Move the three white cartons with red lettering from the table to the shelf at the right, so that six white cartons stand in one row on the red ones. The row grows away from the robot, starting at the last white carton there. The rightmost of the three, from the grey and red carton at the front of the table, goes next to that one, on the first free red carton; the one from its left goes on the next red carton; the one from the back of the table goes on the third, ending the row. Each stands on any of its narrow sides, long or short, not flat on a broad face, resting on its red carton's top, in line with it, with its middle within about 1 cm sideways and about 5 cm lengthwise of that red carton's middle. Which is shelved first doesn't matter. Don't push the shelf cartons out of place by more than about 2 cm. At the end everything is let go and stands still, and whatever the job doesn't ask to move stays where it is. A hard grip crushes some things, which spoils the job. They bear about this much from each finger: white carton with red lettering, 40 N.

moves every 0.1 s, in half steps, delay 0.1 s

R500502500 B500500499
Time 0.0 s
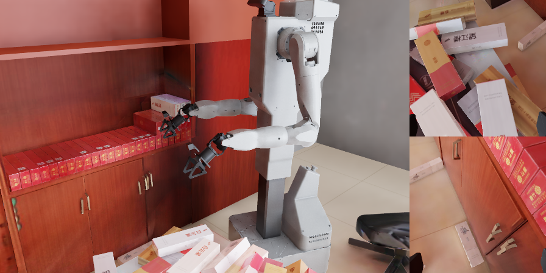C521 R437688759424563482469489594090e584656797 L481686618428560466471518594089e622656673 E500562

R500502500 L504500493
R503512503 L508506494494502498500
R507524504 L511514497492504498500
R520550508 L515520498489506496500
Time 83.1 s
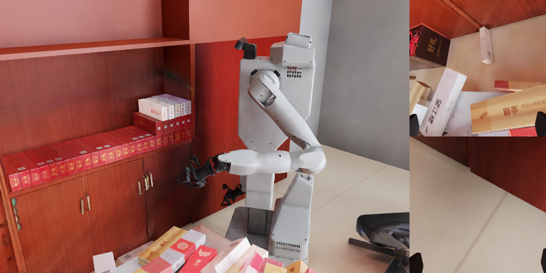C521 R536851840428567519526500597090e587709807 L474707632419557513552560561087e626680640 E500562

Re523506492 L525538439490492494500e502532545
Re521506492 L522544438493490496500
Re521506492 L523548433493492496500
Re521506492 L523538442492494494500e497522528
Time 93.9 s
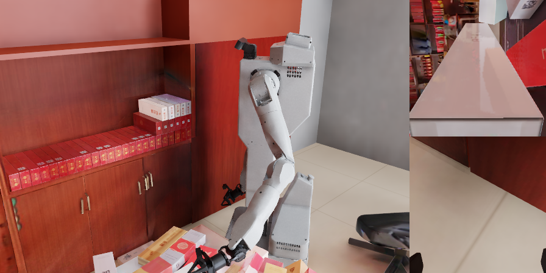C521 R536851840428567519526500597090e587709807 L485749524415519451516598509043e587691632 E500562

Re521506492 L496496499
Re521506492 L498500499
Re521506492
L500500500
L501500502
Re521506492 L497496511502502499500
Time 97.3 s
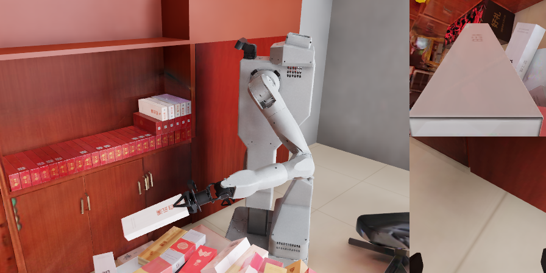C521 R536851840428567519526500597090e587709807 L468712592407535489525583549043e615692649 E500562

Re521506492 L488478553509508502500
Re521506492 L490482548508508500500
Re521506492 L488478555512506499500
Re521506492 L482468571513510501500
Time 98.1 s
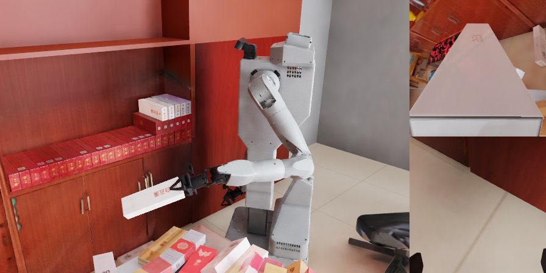C521 R536851840428567519526500597090e587709807 L464702611407536500529576558043e615693651 E500562

Re521506492 L486476556509508502500
Re521506492 L488480553509508502500
Re521506492 L486478556510508499500
Re521506492 L483472573515510500500
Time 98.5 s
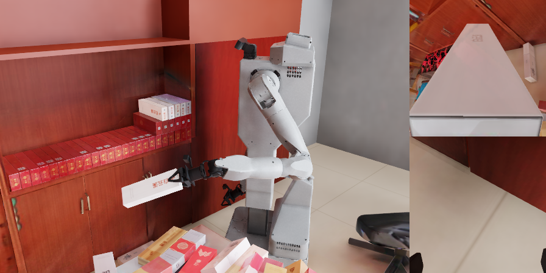C521 R536851840428567519526500597090e587709807 L461696622407535508532571562043e614694652 E500562

Re521506492 L486476554509508502500
Re521506492 L486480556509508502500
Re521506492 L487480559510508499500
Re521506492 L483474575515510500500
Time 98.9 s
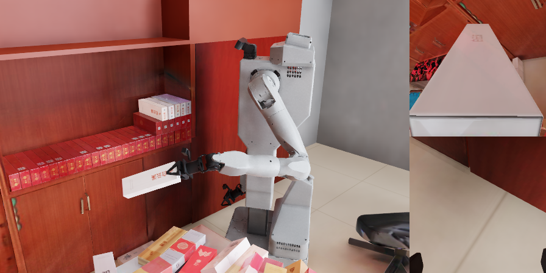C521 R536851840428567519526500597090e587709807 L458692633407535514535566566043e611695653 E500562

Re521506492 L486478556511508503500
Re521506492 L486480554509508502500
Re521506492 L485482560510508499500e482510503
Re521506492 L484476577515512500500
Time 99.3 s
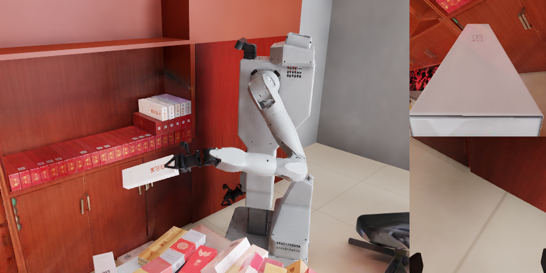C521 R536851840428567519526500597090e587709807 L456687643408534520538561569043e608697655 E500562

Re521506492 L487480558511510503500
Re521506492 L486482556509508502500
Re521506492 L485482558511508501500
Re521506492 L482478578513512501500
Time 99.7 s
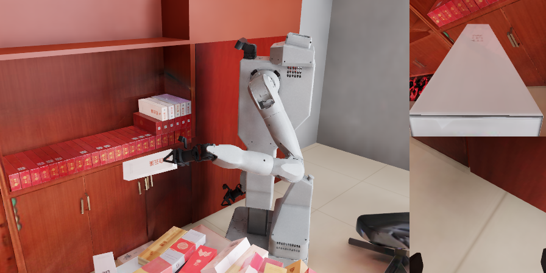C521 R536851840428567519526500597090e587709807 L453684654409532527541556572043e605699656 E500562

Re521506492 L488484561511510501500
Re521506492 L488484555511508501500
Re523506492 L485484560513508501500
Re521506492 L482480580515510502500
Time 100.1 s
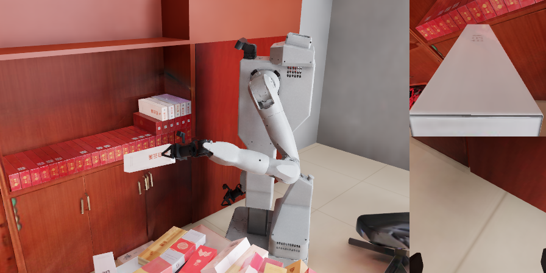C521 R536851840428567519526500597090e587709807 L450681665411530534545550574043e601701658 E500562

Re521506492 L488482563511510503500
Re523506492 L489484557511510503500e479512514
Re521506492 L485486560513508501500
Re521506492 L482484578515510500500
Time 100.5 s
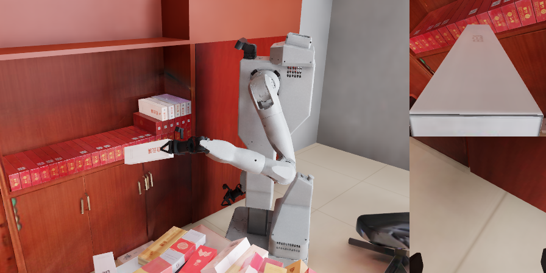C521 R536851840428567519526500597090e587709807 L448678677412527540548544576043e597703661 E500562

Re521506492 L488486561511510501500
Re521506492 L489482557511510503500
Re521506492 L486484562513510501500
Re521506492 L482482580515512502500
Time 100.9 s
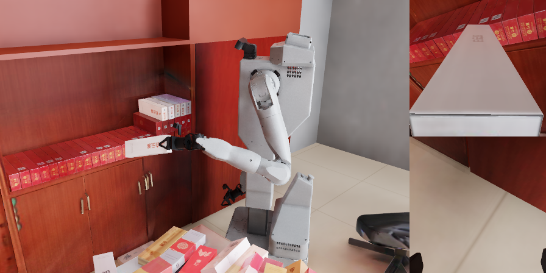C521 R536851840428567519526500597090e587709807 L445676688414524546552538577043e592705665 E500562

Re521506492 L488484563511510503500
Re521506492 L489486557511508501500
Re521506492 L486488562513508501500
Re521506492 L482482580517512502500
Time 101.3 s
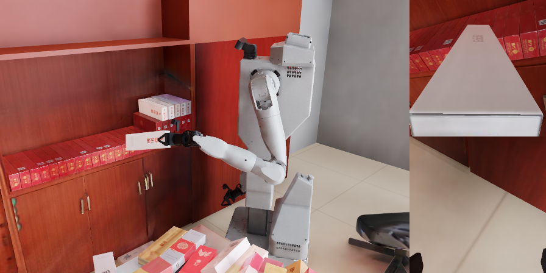C521 R536851840428567519526500597090e587709807 L442673699417520551555532577043e587707669 E500562

Re521506492 L491484565513512501500
Re523506492 L489484559511510501500
Re521506492 L486486564513510501500
Re521506492 L482482578517512502500
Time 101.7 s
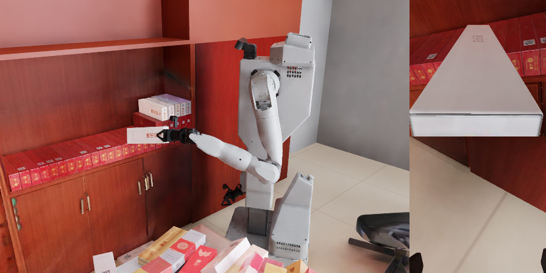C521 R536851840428567519526500597090e587709807 L440671711419516557559526576043e582709675 E500562

Re521506492 L491484565513510503500
Re521506492 L492482560513510503500e476508527
Re521506492 L487484566513510503500e473506528
Re521506492 L484480579515512502500
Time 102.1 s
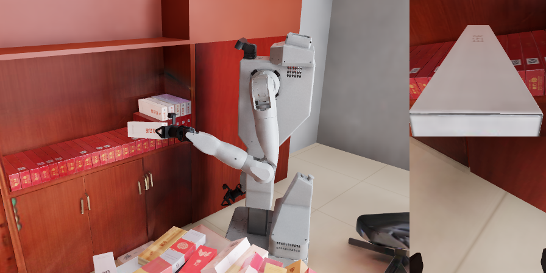C521 R536851840428567519526500597090e587709807 L437669722422511562563519576043e577710681 E500562

Re521506492 L491482558511510501500
Re521506492 L492480562513510503500
Re521506492 L488482570513512503500
Re521506492 L485480575515512502500
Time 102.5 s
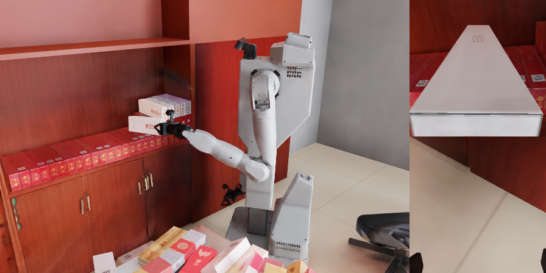C521 R536851840428567519526500597090e587709807 L435666732425507566566514574043e573710686 E500562

Re521506492 L488472586518514503500
Re521506492 L488472586518514503500e465502532
Re521506492 L491480567513512503500e471502514
Re521506492 L493480558509512504500
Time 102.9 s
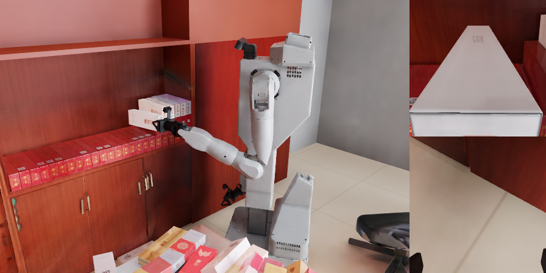C521 R536851840428567519526500597090e587709807 L431664747429501570570506571043e567710694 E500562

Re521506492 L492482552509508504500
Re521506492 L490482548511508503500
Re521506492 L499480548511510503500e479500508
Re521506492 L503482547509510504500e478502496
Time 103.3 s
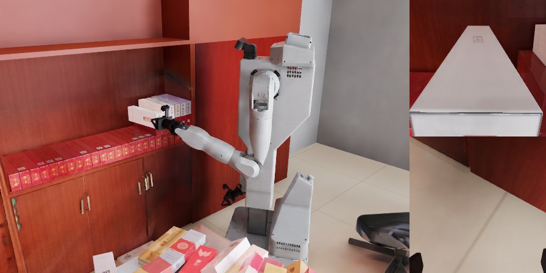C521 R536851840428567519526500597090e587709807 L428662753429498571571503571043e563710697 E500562

Re521506492 L500486537505508505500
Re521506492 L499488527504506505500
Re521506492 L500486521504506505500
Re521506492 L503484526505508505500e485502498
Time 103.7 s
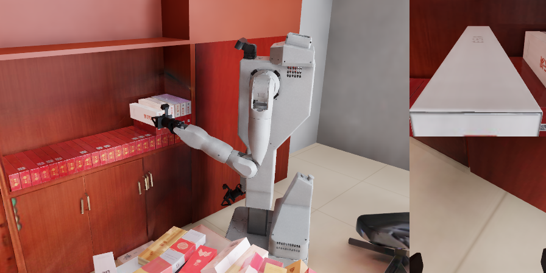C521 R536851840428567519526500597090e587709807 L428661759432495573573500568043e561710696 E500562

Re521506492 L502486529507506502500e484502496
Re521506492 L505488526505506503500
Re521506492 L503490520504506505500
Re523506492 L504490522504506505500
